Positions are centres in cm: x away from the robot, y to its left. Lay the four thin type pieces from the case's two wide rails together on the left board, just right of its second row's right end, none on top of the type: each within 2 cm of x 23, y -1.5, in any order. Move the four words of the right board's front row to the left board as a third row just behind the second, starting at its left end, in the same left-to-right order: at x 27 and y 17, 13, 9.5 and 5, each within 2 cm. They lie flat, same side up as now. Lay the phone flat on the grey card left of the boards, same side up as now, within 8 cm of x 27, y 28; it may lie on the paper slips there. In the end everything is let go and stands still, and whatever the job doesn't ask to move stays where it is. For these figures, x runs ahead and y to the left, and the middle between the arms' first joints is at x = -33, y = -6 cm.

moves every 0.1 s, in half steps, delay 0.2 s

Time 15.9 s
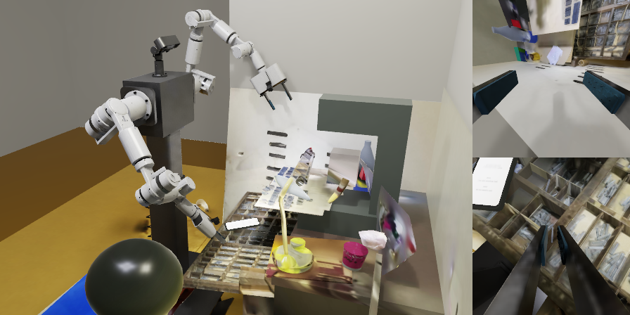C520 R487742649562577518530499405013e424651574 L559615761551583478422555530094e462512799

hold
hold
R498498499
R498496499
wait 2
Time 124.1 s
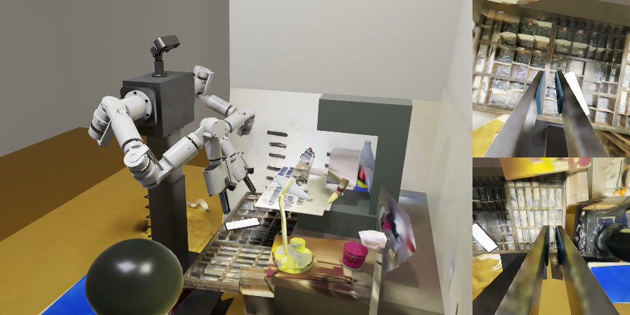C520 R492677592519598492465500406008e430627559 L522709702551586490482499402013e516630767

L483596522500496500500
L487584518e465554516
L491558508e472540511
L494538505
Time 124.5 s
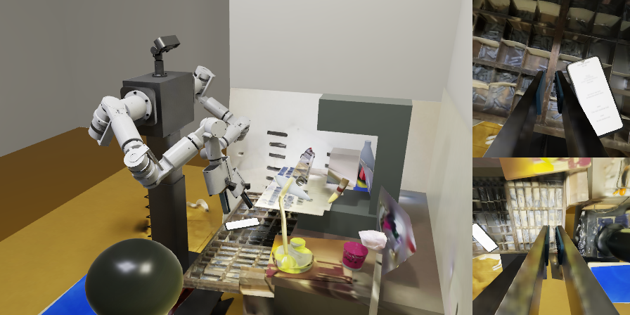C520 R492677592519598492465500406008e430627559 L519731707552585492486499401013e510641769

L499516502
L498504499
hold
hold
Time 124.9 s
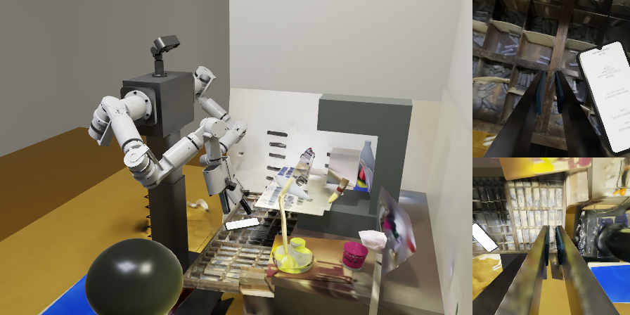C520 R492677592519598492465500406008e430627559 L518738709552585492486499401013e507647771

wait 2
L500502500
L500502500
L498504499
L500504497
L501504498
L500504500
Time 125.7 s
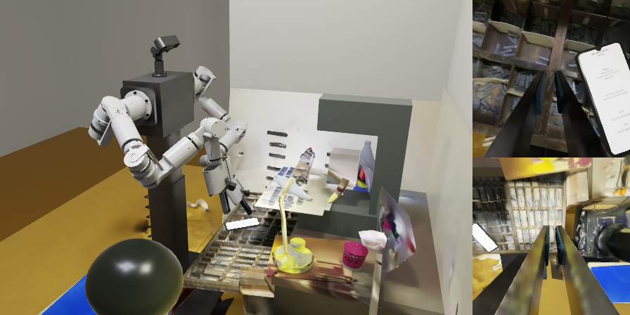C520 R492677592519598492465500406008e430627559 L518738708552585492486499401013e506647771

L498504499
L498504499
L500504500
L500504500
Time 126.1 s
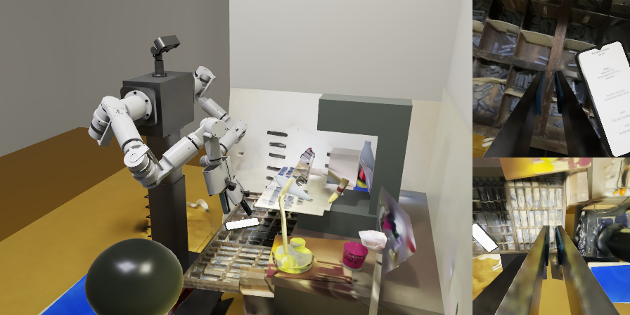C520 R492677592519598492465500406008e430627559 L518739708552585492486499401013e506647770

L500504500
hold
L500504500
hold
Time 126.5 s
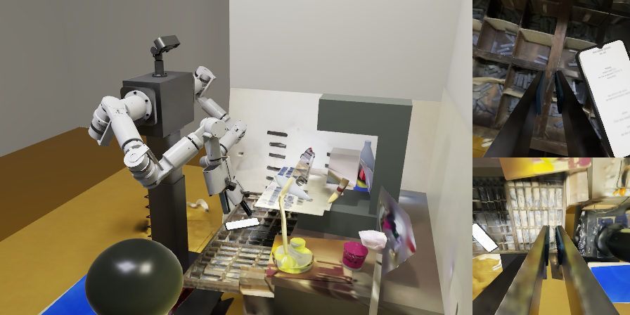C520 R492677592519598492465500406008e430627559 L518740708552585492486499401013e506647770

L500504500
hold
hold
hold
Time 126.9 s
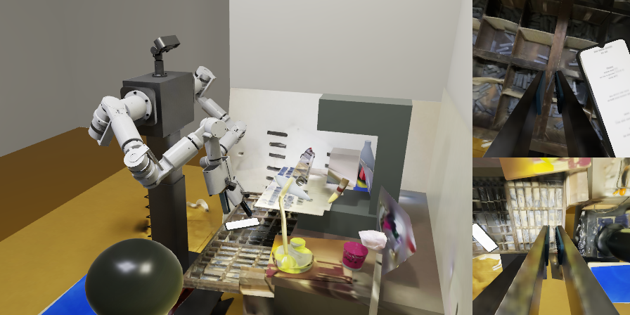C520 R492677592519598492465500406008e430627559 L518740708552585492486499401013e505647770

L500498500
L499496502
hold
L500500500500500500487
L500500500500500500487
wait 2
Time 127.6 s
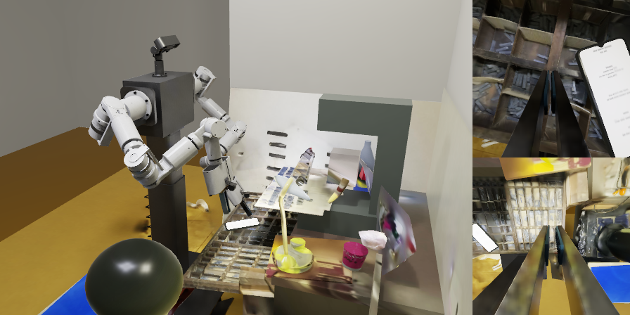C520 R492677592519598492465500406008e430627559 L518740708552585492486499401002e505647770

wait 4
L500482500
L500466500
L501466498
L503470500
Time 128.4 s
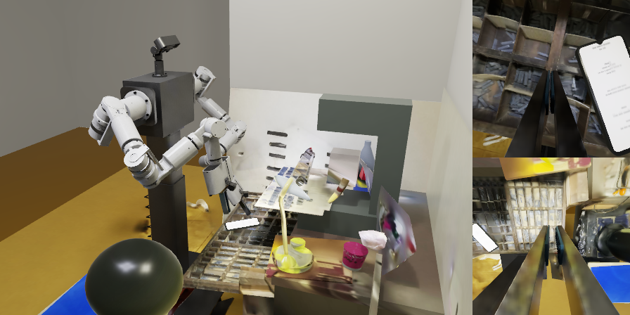C520 R492677592519598492465500406008e430627559 L517739708551585492486499401001e506647770

L500482500
L500496500
hold
hold
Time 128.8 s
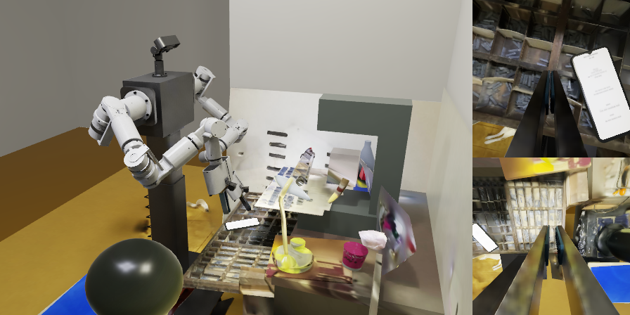C520 R492677592519598492465500406008e430627559 L517733708552585492486499401001e508645770

L505474494
L510448487502504501499
L515420476500506503499
L519398472500508503499
L521390468500508503499
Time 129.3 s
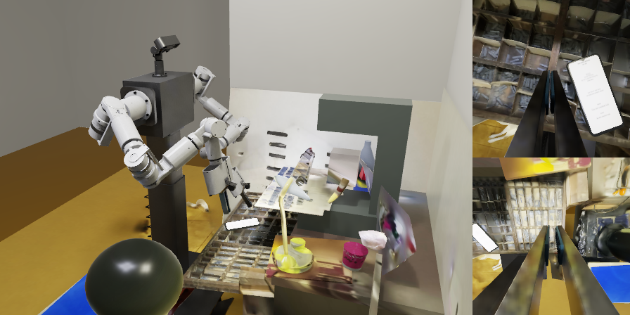C520 R492677592519598492465500406008e430627559 L519726706551586492484500401001e511641770

L521390468499506502499e521452488
L521388468499508502499e517454490
L518390469500508503499
L526394465500506503499
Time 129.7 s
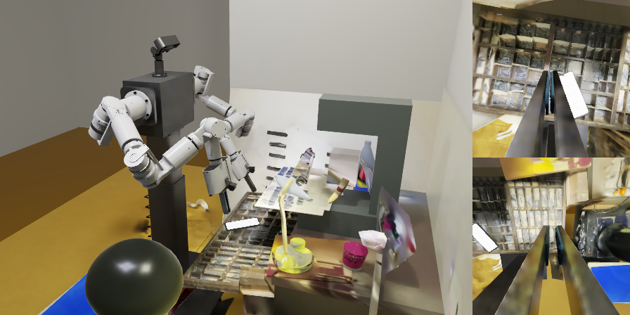C520 R492677592519598492465500406008e430627559 L523702700548587489478500402001e517629767

L534398461500508503499
L559424451500508503499
L580448443500508503499
L590474440500506503499
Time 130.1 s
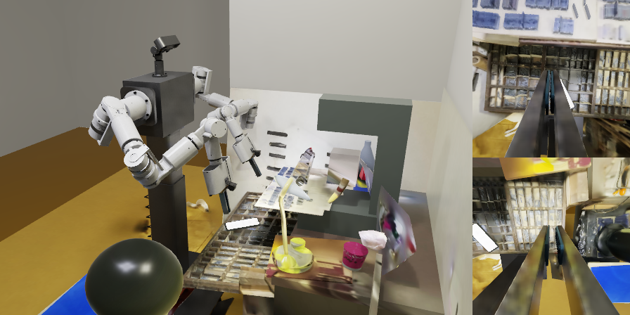C520 R492677592519598492465500406008e430627559 L530680691545588486471500404001e520615763

L595496439499504502500
L587512447499504502500
L575522456500504503500
L545528473
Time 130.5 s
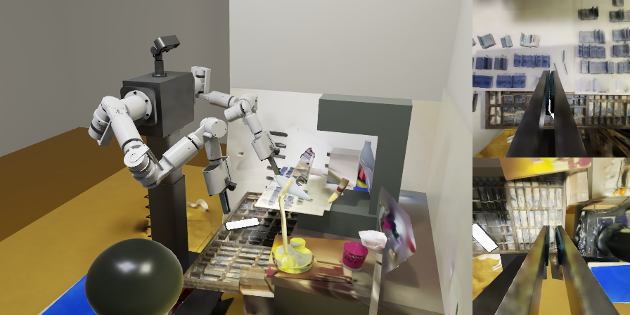C520 R492677592519598492465500406008e430627559 L550676678543589484467499406001e519608759

L516530489
L505518496
hold
hold
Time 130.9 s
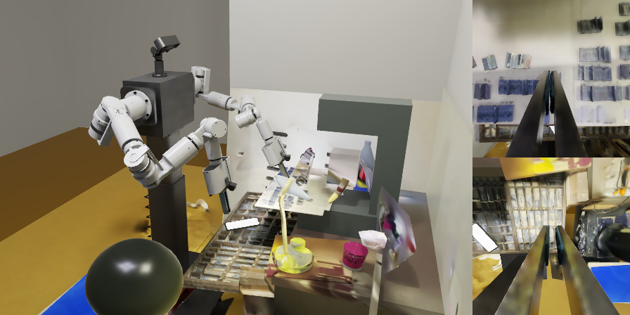C520 R492677592519598492465500406008e430627559 L558681673542589484466499406001e515609754

hold
L501500498
L502502497
hold
L498502499
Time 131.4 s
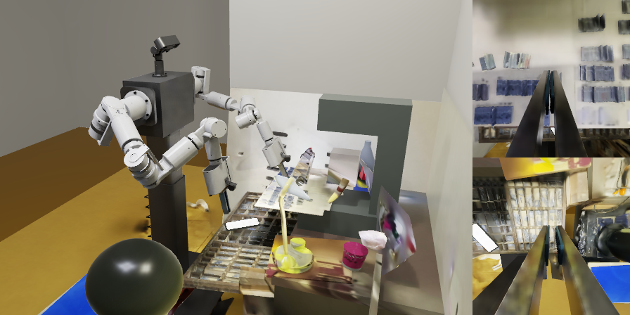C520 R492677592519598492465500406008e430627559 L559681673542589484466499406001e515609753

L500504500
hold
L500502500e506490505
L500504500e506488505
hold
L500502500
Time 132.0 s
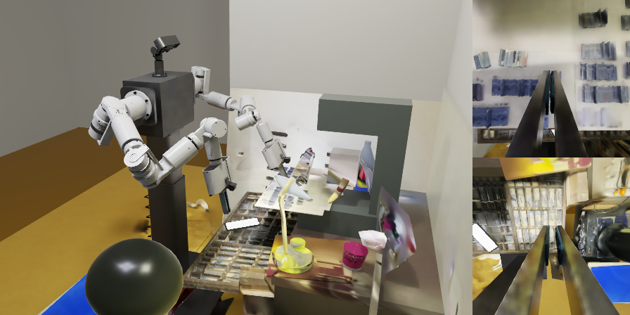C520 R492677592519598492465500406008e430627559 L558683673542589484465499406001e514609753

L500504500
L500504500
L500502500
L500502500
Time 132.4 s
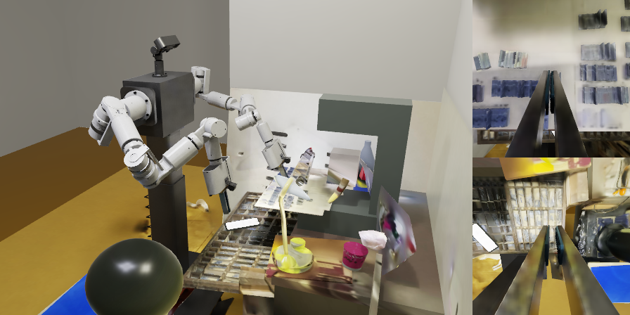C520 R492677592519598492465500406008e430627559 L558683673542589484465499406001e514608753

L502502501e506492505
L500502500e506490505
L500504500
hold
L500500500
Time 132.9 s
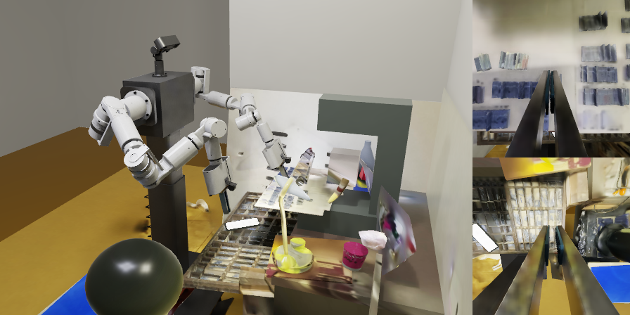C520 R492677592519598492465500406008e430627559 L559683673543589484466499406001e515607753

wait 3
L500500500500500500514
L500500500500500500507
hold
hold
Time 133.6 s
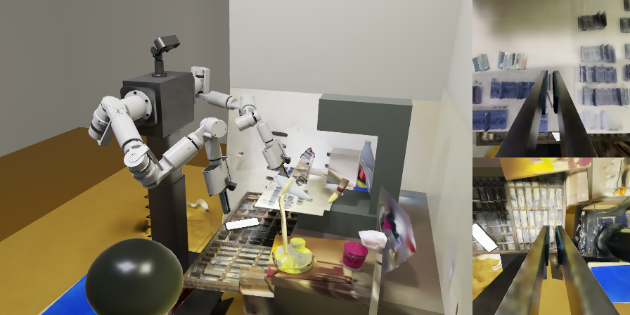C520 R492677592519598492465500406008e430627559 L559683672542589483465499406008e515607753

hold
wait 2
L497478500
L493454502
L457458508
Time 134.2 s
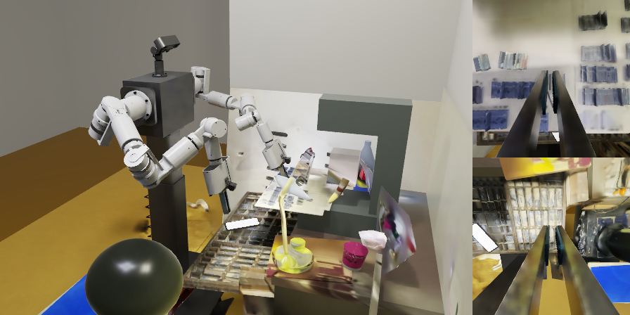C520 R492677592519598492465500406008e430627559 L558683673542589484465500406006e515606753

L423466510
L417480511
L423488510
L442494507
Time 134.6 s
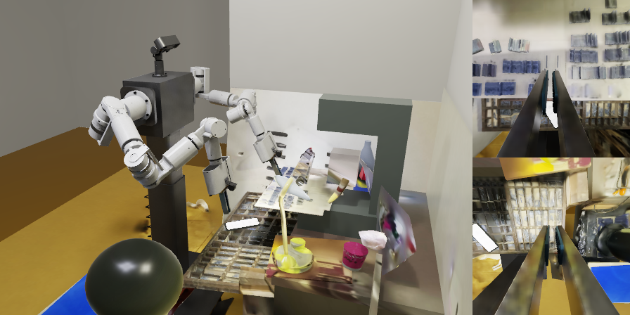C520 R492677592519598492465500406008e430627559 L547676675542589484466499406006e517602755

L462496504
L482498501
L496498499
hold
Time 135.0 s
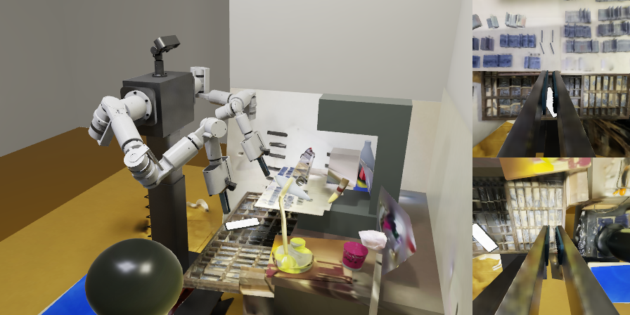C520 R492677592519598492465500406008e430627559 L535675676542590484466500406006e517602755

hold
L519500492498500499494
L539500484498500499494
L562500474
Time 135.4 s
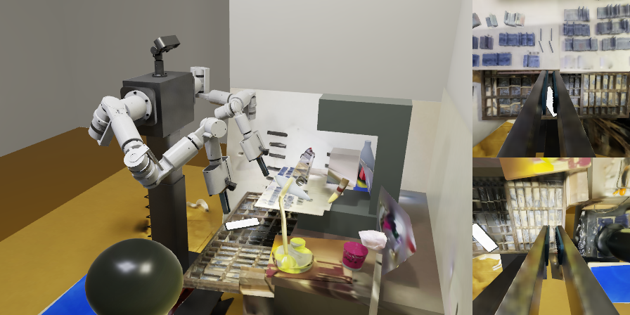C520 R492677592519598492465500406008e430627559 L535675676542589484465499406003e517602754

L580502467
L574506468
L567508470
L537518480
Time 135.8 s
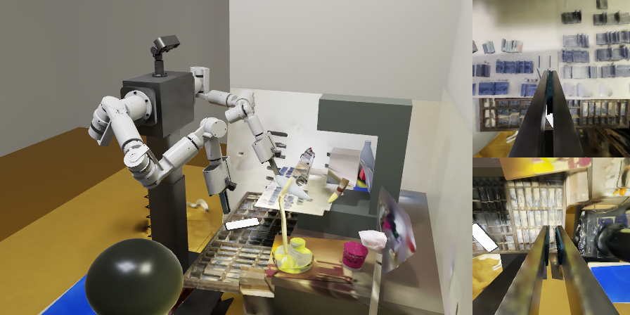C520 R492677592519598492465500406008e430627559 L550675670542589484465499406000e514602751

L508530493
L501520498
L500504500
hold
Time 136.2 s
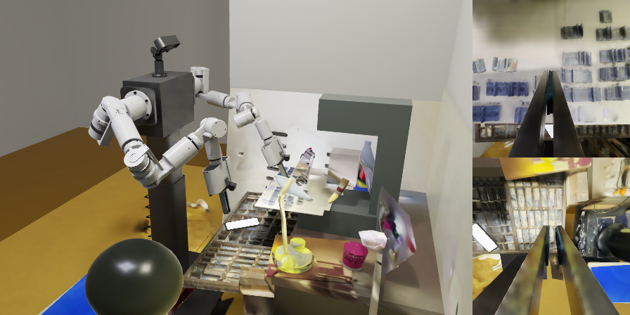C520 R492677592519598492465500406008e430627559 L557679667542589483466499406000e510604747

hold
L501502498
L503504500
L500504500
L500504500
L502504501
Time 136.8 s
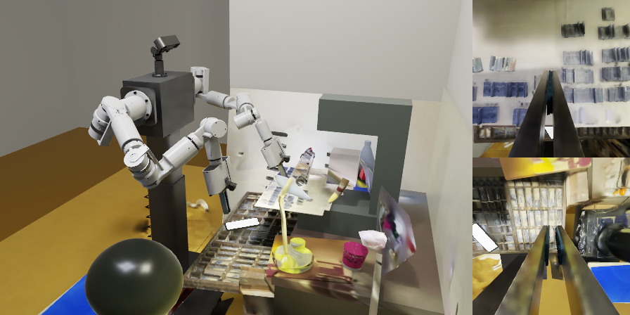C520 R492677592519598492465500406008e430627559 L557679667542589483466499406000e510605747

L500504500
hold
L500504500e500488497
L500504500e500486497
L500504500
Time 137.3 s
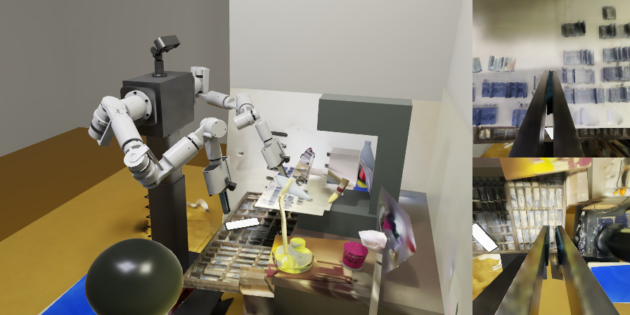C520 R492677592519598492465500406008e430627559 L557681667542589483465499406000e510605747

L501502498
L500504500
hold
L500502500
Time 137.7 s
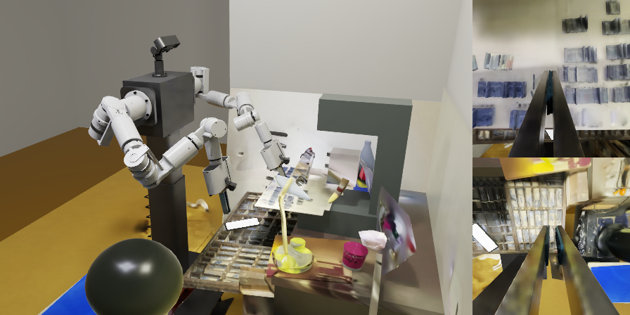C520 R492677592519598492465500406008e430627559 L557682667542589483465499406000e510604747

L500504500
hold
L500502500
L501504498
Le498490496
L500504500e498488496
L500500500
L500500500
hold
